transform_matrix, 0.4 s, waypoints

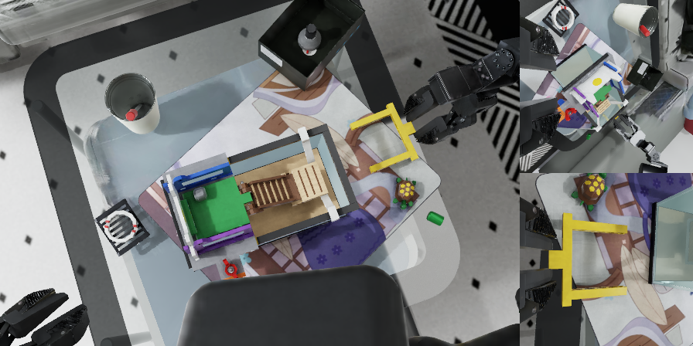R 353 -365 37, -3 49 -87, 100 6 0, 21. L 226 261 264, 34 -78 -53, -63 -61 49, 32. Camera 130 16 1174, 20 -7 -98, -33 -94 0
right matrix: -0.053 0.998 -0.032 0.353 0.867 0.062 0.494 -0.365 0.495 -0.002 -0.869 0.037; gripper: 0.021
left matrix: 0.700 -0.626 0.344 0.226 -0.162 -0.609 -0.777 0.261 0.696 0.488 -0.528 0.264; gripper: 0.032

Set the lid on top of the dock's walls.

right matrix: -0.056 0.998 -0.034 0.352 0.864 0.065 0.498 -0.362 0.500 -0.001 -0.866 0.049; gripper: 0.000
left matrix: 0.700 -0.626 0.344 0.226 -0.164 -0.609 -0.776 0.261 0.695 0.486 -0.529 0.264
